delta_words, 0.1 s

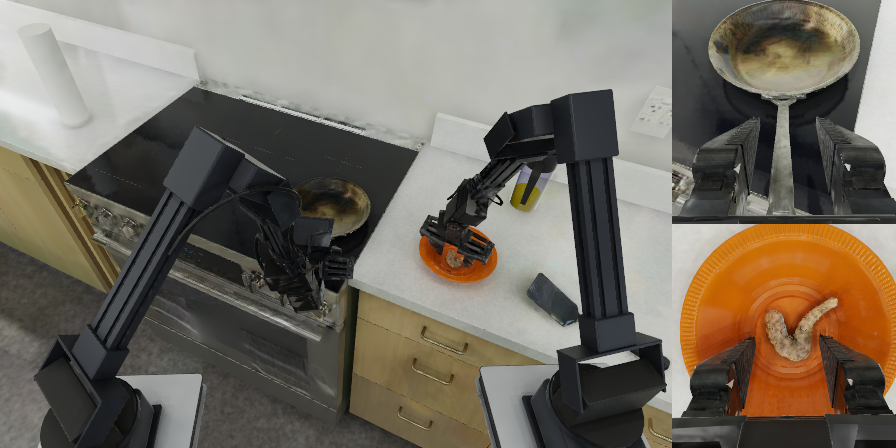R 269 776 631, 23 92 31, 81 -1 -58, 55. L -23 720 608, 9 43 90, 100 0 -10, 47. Camera 795, 1 73 68, 100 -1 0

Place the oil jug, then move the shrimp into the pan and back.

R right 4 down 7 away 5 tipaway 1 cw 1 open 1 L left 5 down 14 ccw 1 close 1
